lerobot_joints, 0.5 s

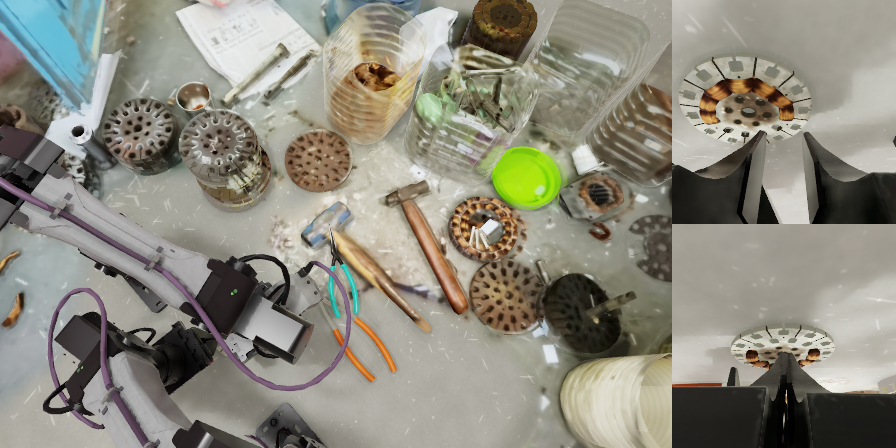R joints 104 92 52 -52 12 -69, 9 17 34, 20 3 -98, 13 99 5, 0. L joints -71 90 54 -50 0 -61, 52 -17 34, 1 -6 -100, -17 -98 5, 30. Camera 114 -167 799, 23 24 -94, 72 -70 0
{"right_j1.pos": 103.5, "right_j2.pos": 92.0, "right_j3.pos": 52.5, "right_j4.pos": -51.8, "right_j5.pos": 11.8, "right_j6.pos": -68.8, "right_grip.pos": 0, "left_j1.pos": -70.9, "left_j2.pos": 90.2, "left_j3.pos": 53.7, "left_j4.pos": -50.0, "left_j5.pos": 0.1, "left_j6.pos": -61.5, "left_grip.pos": 34}

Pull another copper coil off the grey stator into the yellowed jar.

{"right_j1.pos": 102.3, "right_j2.pos": 97.5, "right_j3.pos": 53.6, "right_j4.pos": -51.5, "right_j5.pos": 11.8, "right_j6.pos": -69.0, "right_grip.pos": 0, "left_j1.pos": -70.2, "left_j2.pos": 95.3, "left_j3.pos": 55.5, "left_j4.pos": -49.7, "left_j5.pos": 0.2, "left_j6.pos": -61.3, "left_grip.pos": 34}
